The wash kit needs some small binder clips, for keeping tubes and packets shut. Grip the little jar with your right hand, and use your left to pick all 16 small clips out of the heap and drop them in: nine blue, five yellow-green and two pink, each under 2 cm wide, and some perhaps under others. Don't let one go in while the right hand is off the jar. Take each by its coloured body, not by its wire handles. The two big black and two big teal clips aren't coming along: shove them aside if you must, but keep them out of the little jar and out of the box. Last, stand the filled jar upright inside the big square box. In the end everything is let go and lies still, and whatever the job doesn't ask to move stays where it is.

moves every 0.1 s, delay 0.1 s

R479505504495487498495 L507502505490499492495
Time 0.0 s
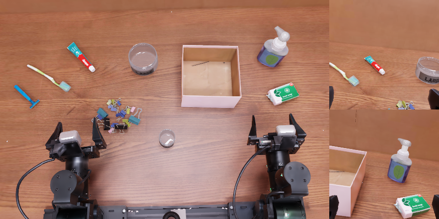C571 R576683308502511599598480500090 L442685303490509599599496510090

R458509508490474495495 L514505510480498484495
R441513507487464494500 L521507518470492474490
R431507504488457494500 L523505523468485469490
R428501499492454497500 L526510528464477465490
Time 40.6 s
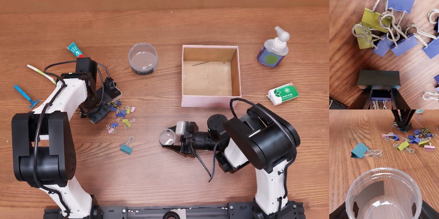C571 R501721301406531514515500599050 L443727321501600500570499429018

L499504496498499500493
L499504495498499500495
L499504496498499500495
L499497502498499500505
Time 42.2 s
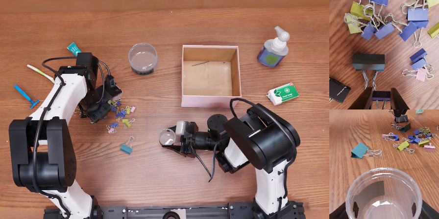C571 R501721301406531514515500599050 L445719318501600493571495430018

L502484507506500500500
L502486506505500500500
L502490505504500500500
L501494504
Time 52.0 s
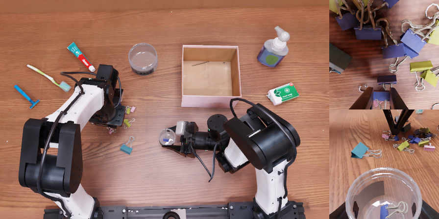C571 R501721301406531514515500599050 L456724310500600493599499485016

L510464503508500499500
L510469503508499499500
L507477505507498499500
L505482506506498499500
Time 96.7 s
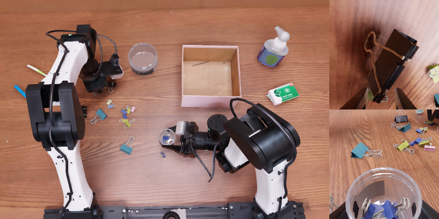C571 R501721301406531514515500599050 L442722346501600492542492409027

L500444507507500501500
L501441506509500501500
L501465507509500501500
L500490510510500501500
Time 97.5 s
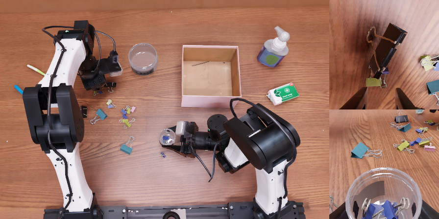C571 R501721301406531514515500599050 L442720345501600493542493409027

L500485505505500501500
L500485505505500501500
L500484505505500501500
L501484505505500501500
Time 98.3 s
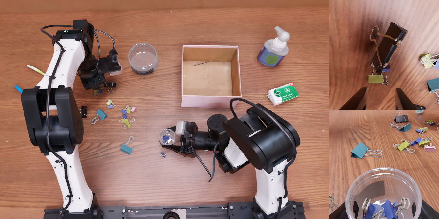C571 R501721301406531514515500599050 L442717346501600496542496409027

L500497502
L500497502
L500497502
L500497503
L500498502
hold
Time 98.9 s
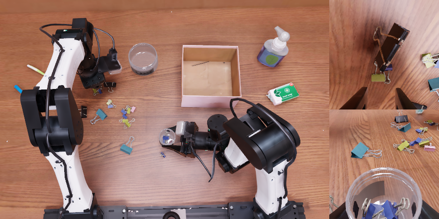C571 R501721301406531514515500599050 L442717347501600498542497409027

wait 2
L495499498500499500500
L490498497
L488503496500498500500
L487509495
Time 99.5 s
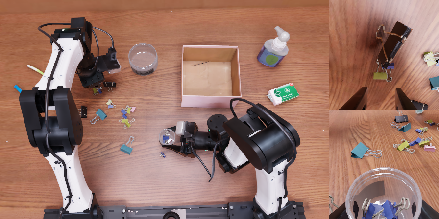C571 R501721301406531514515500599050 L440715347501600499543498410027

L492522493
L497533492497499500500
L499535491496500500500
L499534490495500500500
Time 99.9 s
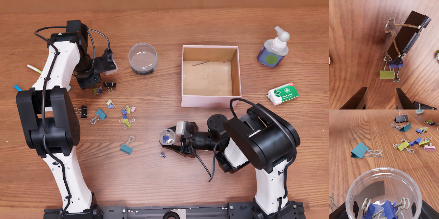C571 R501721301406531514515500599050 L438720348500600502544502410027

L500533489494500500500
L500534489494500500500
L500532488493500500500
L500531487492500499500
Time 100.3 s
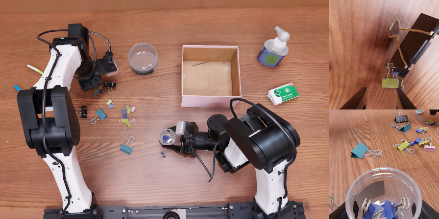C571 R501721301406531514515500599050 L438722349500600504544503410027

L500529487492500499500
L500528487492500500500
L500527487493500500500
L500526488493500500500
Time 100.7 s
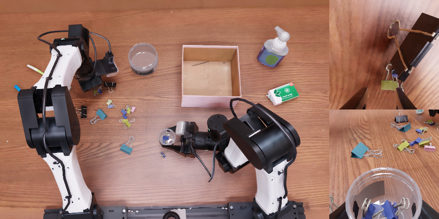C571 R501721301406531514515500599050 L438724348500600503544503410027

L500526487492500500500
L500521490494500500500
L499512493496500500495
L499504498499500500495
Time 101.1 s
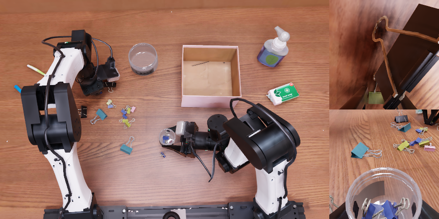C571 R501721301406531514515500599050 L438729346500600498544498410023

L499503498499500500490
L499503498499500500490
L500503497499500500491
L500503497499500500495
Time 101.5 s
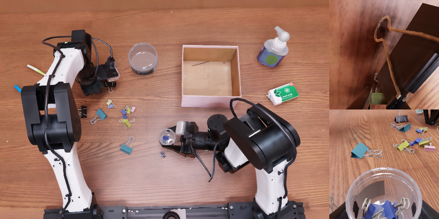C571 R501721301406531514515500599050 L438729346500600499544499410019

L500503497499500500495
L499496503499500500495
L499489509498500500505
L499479511
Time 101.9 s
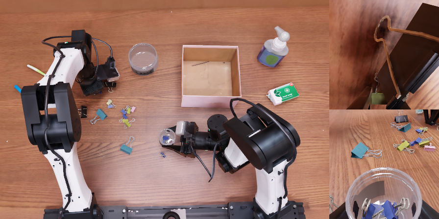C571 R501721301406531514515500599050 L438729345501600496544496410019

L500469513503500500500
L503461509506500500500
L506457505507500500500
L507458503508499500500
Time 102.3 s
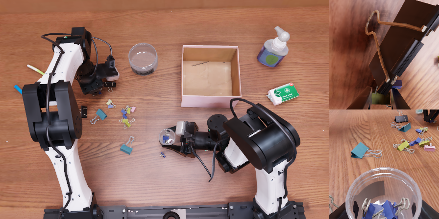C571 R501721301406531514515500599050 L438726343501599489544490411019

L507457503510499500500
L507464504509499500500
L506471505508499500500
L506476507507499500500
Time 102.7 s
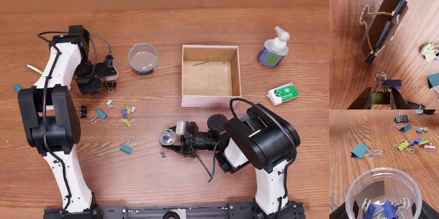C571 R501721301406531514515500599050 L438722342501600492544492410019

L506476507507499500500
L506475509507499500500
L506475509507499500500
L505477508507499500500
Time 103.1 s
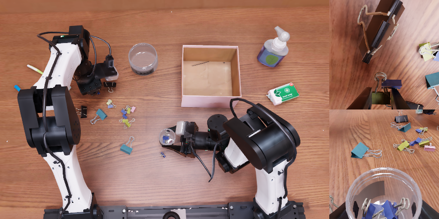C571 R501721301406531514515500599050 L439720342501600493544493410019

L503483508506499500500
L501491506503499500500
L501497504
L501500503
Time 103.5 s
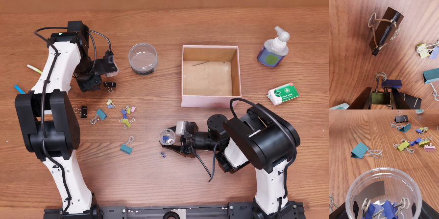C571 R501721301406531514515500599050 L439715344500600498545498411019

L501502501
L500502500
L500502500
L500502500
L500503500
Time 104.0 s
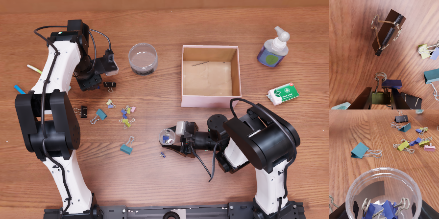C571 R501721301406531514515500599050 L440715344500600499545499411019

L500503499
L500503499
L500503499
L500503499
L495508497
L490514494
L488527491
L487537489
L489537489
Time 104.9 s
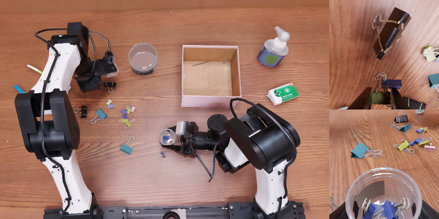C571 R501721301406531514515500599050 L438721344500600500545500411019

L493536489496502500500
L496529490496502500500
L496522491497502500500
L496515492
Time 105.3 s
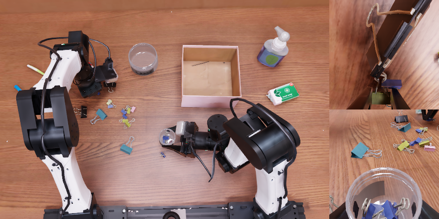C571 R501721301406531514515500599050 L437727344500600500545500411019

L496512492
L496510492497501500528
L496510493497501500528
L496510493497501500514
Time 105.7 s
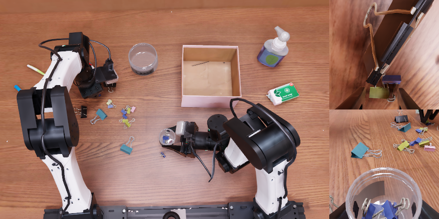C571 R501721301406531514515500599050 L437727343500600500544499410046

L496509493
L497506495
L498503498
L499503498
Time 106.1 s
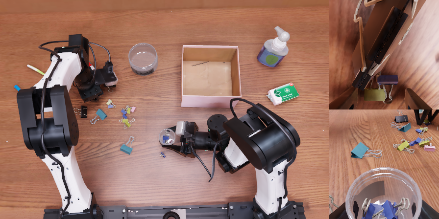C571 R501721301406531514515500599050 L437729342501600498543498410046

L499503498
L498503498
L499503498
L499503498
L499503498
L499503498
L499503498
L499503498
L499503498
L498503498
L499503498
L499503498
L498495504
L497487510
L497473512
L498459512
L499459513505485501495
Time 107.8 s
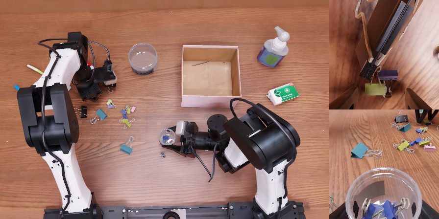C571 R501721301406531514515500599050 L436725342501600492544493410046

L499466514506471501495
L498466512506454502490
L498462512506442502490
L498459512506432503490
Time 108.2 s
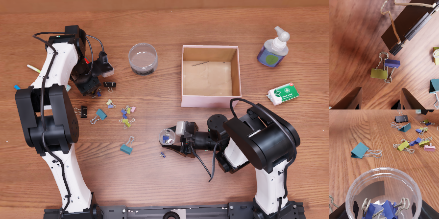C571 R501721301406531514515500599050 L435720341502600492576494435031

L498457513506426503490
L497457513507424503493
L497458513507424503500
L497464511506431503500
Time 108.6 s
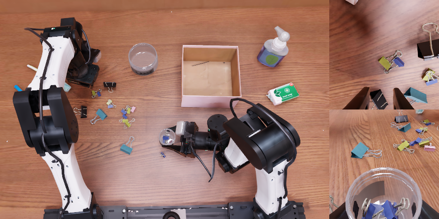C571 R501721301406531514515500599050 L435713341502600493600498491023

L497468511507438503500
L498490510506457502500
L499510507505473501500
L500516504504485501500
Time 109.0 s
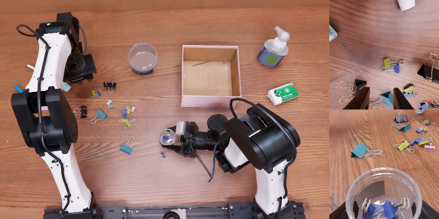C571 R501721301406531514515500599050 L436714342501600498592500538023

L501515498501492500500
L500504500501495500500
L500497501502496501500
L500495502502497501500
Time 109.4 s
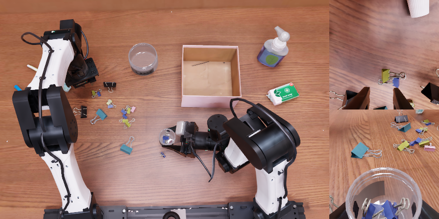C571 R501721301406531514515500599050 L436718341501600498591500542023

L500494502502497501500
L500492503502498501500
L500492503502498501500
L500492503
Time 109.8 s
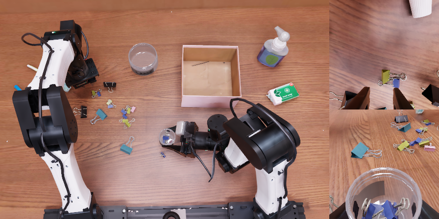C571 R501721301406531514515500599050 L436718341501600497590500543023

L500493503
L500493503
L500493503
L500493503
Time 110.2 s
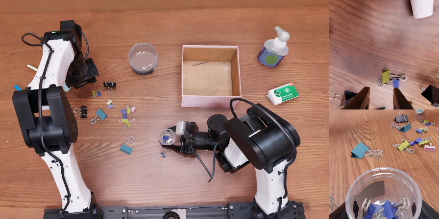C571 R501721301406531514515500599050 L436718341501600497590500544023

L500493502
L500493503
L504504504
L508515506502502500500
L505526503
L503537494497502500500
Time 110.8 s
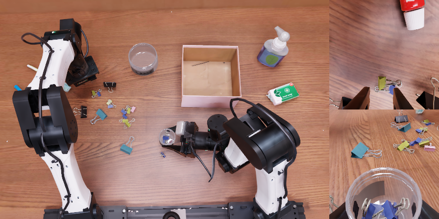C571 R501721301406531514515500599050 L437719345501600504590498544023

L502538489494501499500
L502535488493501499500
L502532489493501499500
L502531488493501499500
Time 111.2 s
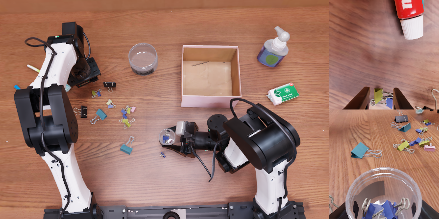C571 R501721301406531514515500599050 L437723346501600505590497544023

L502529488493501499500
L502526488493501499500
L502525488493501499500
L502525488493501499500
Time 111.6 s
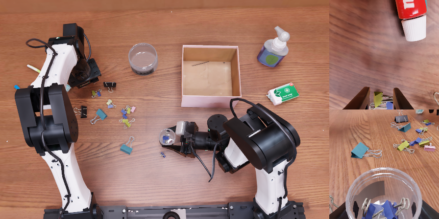C571 R501721301406531514515500599050 L437724345501600505590497544023

L502525488493501499500
L501522489494501500500
L501512494496501500495
L500504498499501500495
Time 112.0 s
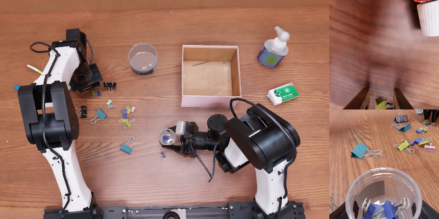C571 R501721301406531514515500599050 L437729343501600500590499544021

L500504498499501500490
L501504498499501500491
L501504498499501500493
L501504498
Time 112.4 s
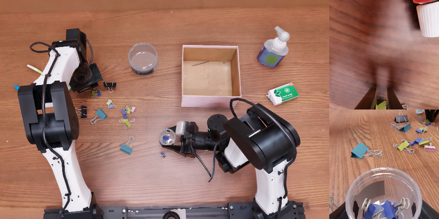C571 R501721301406531514515500599050 L437729343501600501590499544008

L501504497
L501504497
L501504497
L501504497
L499502501
L497502505
L496500512
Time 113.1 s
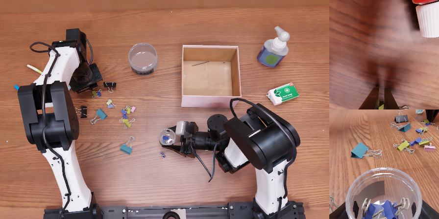C571 R501721301406531514515500599050 L437729343501600500590499543005

L494498518
L495492519
L496487516
L497478512
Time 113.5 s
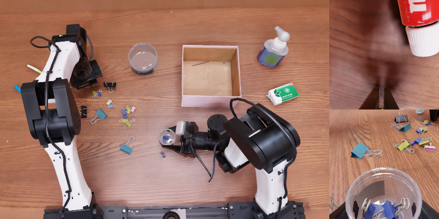C571 R501721301406531514515500599050 L436729347501600498591500543005

L497469510
L497462508504500500500
L497459505505500500500
L497463503506500501500
